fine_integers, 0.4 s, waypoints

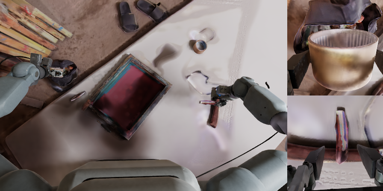R 386 -534 106, 0 0 -100, 99 -14 0, 52. L 554 443 122, 37 -5 -93, -14 -99 -1, 83. Camera 146 3 1181, 24 -8 -97, -1 -100 8
38585,-53371,10605,23669,20636,70,5178,55431,44252,12236,30571,-2165,5891,8285

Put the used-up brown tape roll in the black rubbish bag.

38583,-53378,10606,23670,20635,68,5240,55947,43916,10927,30548,-2235,5878,6784
